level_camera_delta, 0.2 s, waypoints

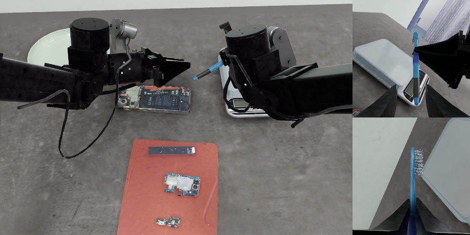R 118 487 554, -4 45 89, 43 81 -39, 6. L 9 484 526, 93 19 32, 37 -50 -79, 31. Camera 612, 0 78 63, 100 0 0

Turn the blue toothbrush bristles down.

R503496499503506503494 L513504503498504499500
